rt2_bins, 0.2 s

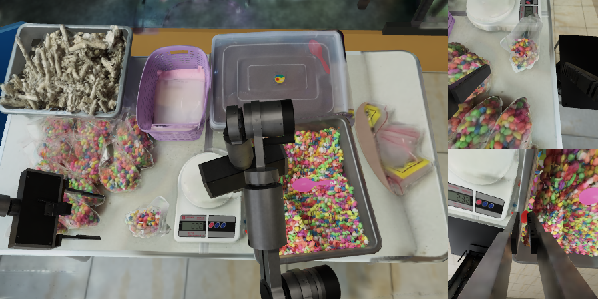R 444 -167 148, -11 -6 -99, 36 -93 2, 9. L 378 191 113, 7 -65 -76, -99 -11 0, 91. Camera 239 -195 964, 35 11 -93, 8 -99 -8

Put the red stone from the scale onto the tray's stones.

0 129 126 129 127 128 128 248 128 128 128 128 128 128 0
